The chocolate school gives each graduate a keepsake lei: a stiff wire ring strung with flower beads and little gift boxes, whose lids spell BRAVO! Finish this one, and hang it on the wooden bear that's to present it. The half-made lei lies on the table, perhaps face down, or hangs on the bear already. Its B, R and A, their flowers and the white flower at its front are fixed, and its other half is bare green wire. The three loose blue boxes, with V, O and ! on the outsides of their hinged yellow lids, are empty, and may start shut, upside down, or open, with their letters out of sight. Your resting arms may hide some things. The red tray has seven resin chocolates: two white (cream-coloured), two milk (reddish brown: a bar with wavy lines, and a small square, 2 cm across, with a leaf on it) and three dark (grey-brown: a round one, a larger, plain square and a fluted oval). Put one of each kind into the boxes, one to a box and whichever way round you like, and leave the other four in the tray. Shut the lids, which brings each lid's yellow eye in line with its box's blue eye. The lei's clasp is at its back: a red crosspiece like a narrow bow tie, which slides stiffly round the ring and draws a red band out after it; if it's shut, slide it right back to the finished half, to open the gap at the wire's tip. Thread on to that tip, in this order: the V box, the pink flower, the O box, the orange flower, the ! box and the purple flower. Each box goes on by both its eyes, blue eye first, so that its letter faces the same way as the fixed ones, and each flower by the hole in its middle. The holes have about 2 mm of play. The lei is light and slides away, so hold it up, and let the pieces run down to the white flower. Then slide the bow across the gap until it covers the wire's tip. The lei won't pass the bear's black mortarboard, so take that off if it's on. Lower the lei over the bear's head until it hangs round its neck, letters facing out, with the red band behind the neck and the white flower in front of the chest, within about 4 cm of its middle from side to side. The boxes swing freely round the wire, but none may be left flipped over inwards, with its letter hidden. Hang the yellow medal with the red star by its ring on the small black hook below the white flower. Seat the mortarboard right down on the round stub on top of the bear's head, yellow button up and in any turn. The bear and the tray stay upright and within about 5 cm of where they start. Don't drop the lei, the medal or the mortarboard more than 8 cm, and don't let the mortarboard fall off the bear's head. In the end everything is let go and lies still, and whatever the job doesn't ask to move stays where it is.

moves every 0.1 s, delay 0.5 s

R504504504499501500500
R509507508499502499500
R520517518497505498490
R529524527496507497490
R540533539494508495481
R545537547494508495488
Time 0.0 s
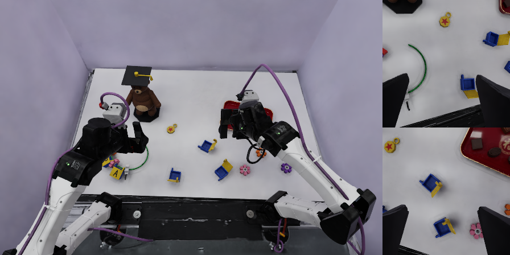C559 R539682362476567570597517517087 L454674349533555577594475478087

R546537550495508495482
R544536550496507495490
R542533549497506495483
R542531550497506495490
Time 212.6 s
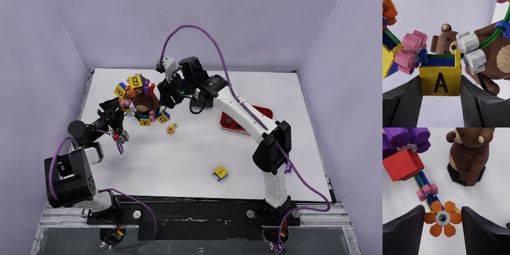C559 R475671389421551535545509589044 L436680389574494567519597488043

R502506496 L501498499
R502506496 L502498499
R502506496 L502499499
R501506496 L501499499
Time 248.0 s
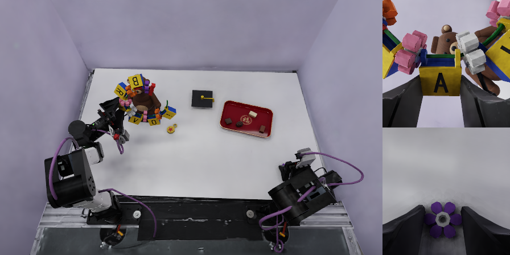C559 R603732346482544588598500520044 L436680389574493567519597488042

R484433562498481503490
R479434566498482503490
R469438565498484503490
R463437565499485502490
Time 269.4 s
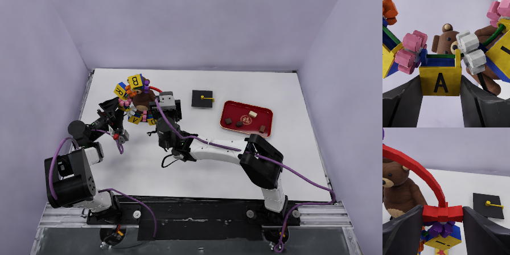C559 R479672387493498600600499507046 L436680389574493567519597489042

R505499499501501496500
R504499499501501496500
R503497499500500497500
R502496499
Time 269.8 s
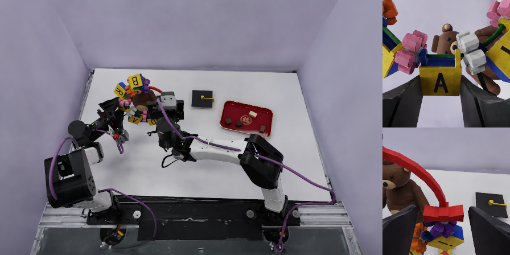C559 R479672387493498600600503507062 L436680389574493567520597488042

R502497499
R501498499
hold
R499504500
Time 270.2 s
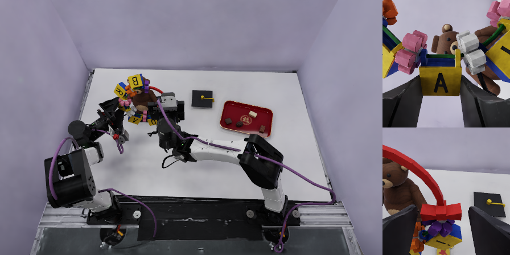C559 R480673387494498600600501506062 L436680389574493567520597488042

R499504500
R498503500
R499502500
hold
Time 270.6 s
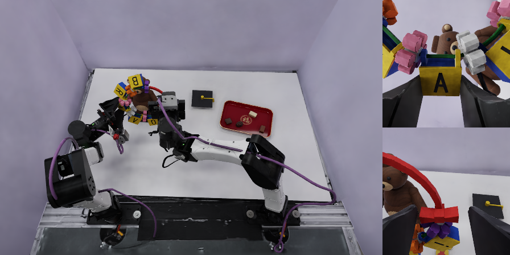C559 R480671387494497600600502506062 L436680389574493567520597488042

hold
hold
R500501498
R500501496
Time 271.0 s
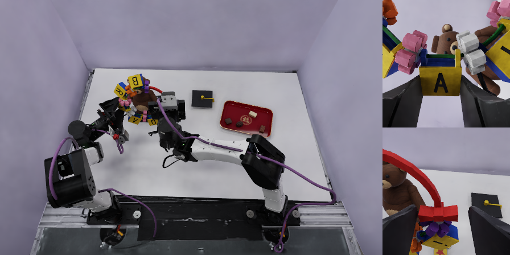C559 R481671387494498600600500506062 L436680389574493567520597488042

R500501491
R501499486
R501497475
R501495466
R502492462502501503500
R504491463502502504500
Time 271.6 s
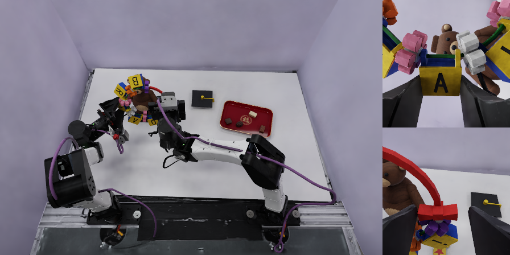C559 R481672387494498600600499506062 L436680389574493567520597488042

R505492471502503504500
R506493479501503503500
R505494489501503503500 L500499500497499498490
R504495494501502502500 L500499501495497496490
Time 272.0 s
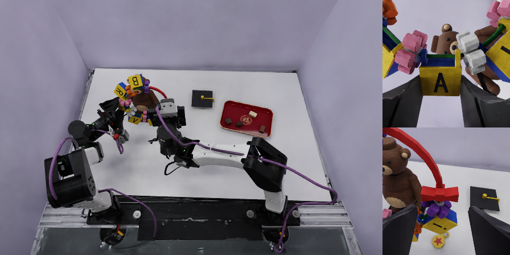C559 R480674378492499600600497508062 L436680389574493567520597488042

R503496497 L500497502490495492490
R502496497 L498494504486491489490
R501495497 L496495507479488484490
R501495497 L493495509474485481490
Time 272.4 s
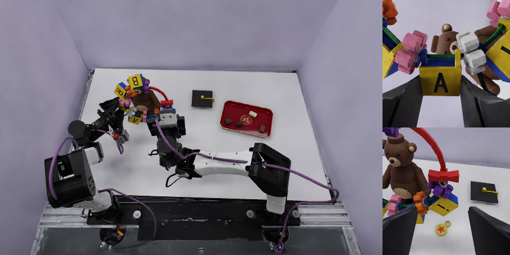C559 R481673371493498600600498507062 L436680389574494567520597488042

R501495498 L492497511472483479490
R500497498 L490501511470483478490
L491504511468482477490
L490504511468482477490
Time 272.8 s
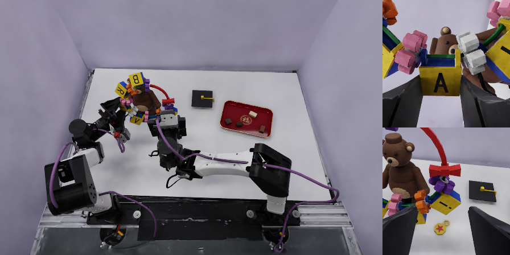C559 R482673371494498600600498506062 L438679389572495569524595482042

L491502509468482477490
L492500507469482477490
R499509504497500500500 L493500506470482477490
R498517509495500500500 L494499505471483478490
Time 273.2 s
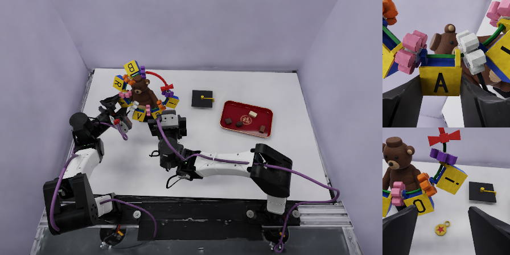C559 R482672370494497600600500506062 L438675390564500577541585466042

R497535518489500499500 L495498504472483478490
R495549526484499499500 L495497504472483478490
R492568536478499498500 L496499505473484479490
R489583542474499498500 L496501504474485480490
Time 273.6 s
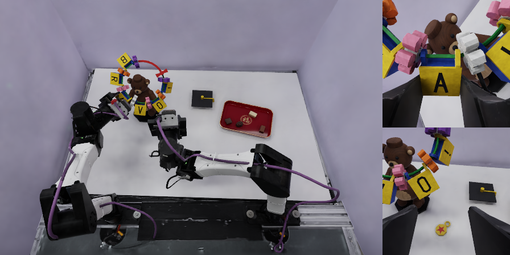C559 R482672370494497600600500506062 L437675393553513584561563452042

R487597542470498497495 L497502503479488483490
R488602539468497496495 L498500502484490486490
R490593534469497498494 L500498501491493491490
R490582530471498499500 L500495503496496494490
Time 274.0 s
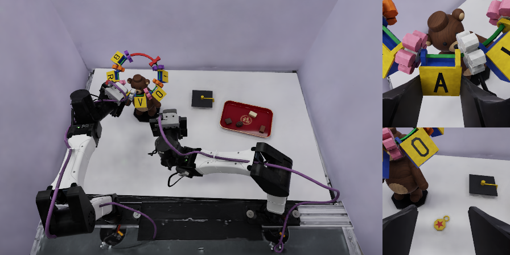C559 R482680375495507600600500505062 L436673395544528586579534449042

R492563521477498500500 L501493504500498496490
R493550515482499501500 L500490506502498497490
R496533507488499501500 L500488507503499498490
R496520505492500502500 L499487507504499498490
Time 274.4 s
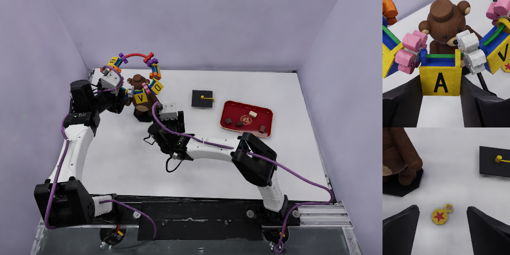C559 R480706388495533594600497506058 L436675394539540583587514453042

R496511503495501502500 L500488507504499499490
R497508505497502502500 L500491505503500499490
R499507506498502501500 L500493504503500500490
R500509506498502501500 L500494504503500500490
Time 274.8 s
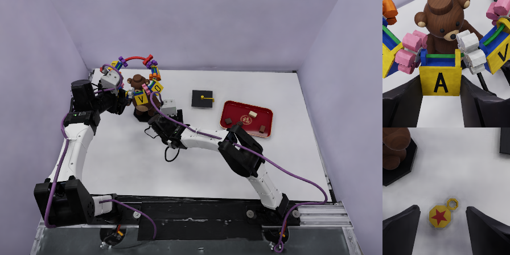C559 R479720394494549587600497508057 L436676394539542582588510453042

R501508505 L500496503
R502506504 L500497502
R501502502
hold
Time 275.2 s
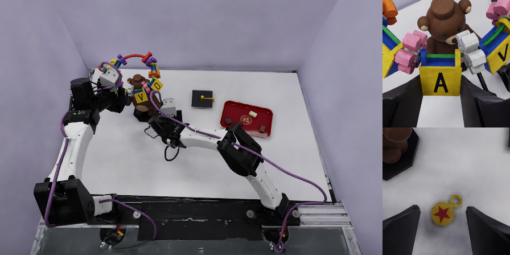C559 R478722393493552585600498510057 L436674395538541583588509454042

R498498500
hold
hold
hold
